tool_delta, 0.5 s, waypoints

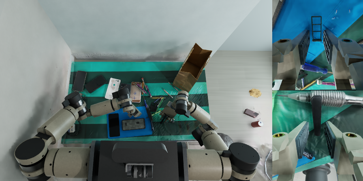R 194 1201 168, -21 93 -29, 80 -1 -60, 23. L 14 1206 228, 16 97 16, -69 -1 72, 20. Camera 1226, 1 95 30, 100 -1 0

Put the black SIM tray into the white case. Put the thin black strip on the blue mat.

R501500503500500499477 L500500500500500500480
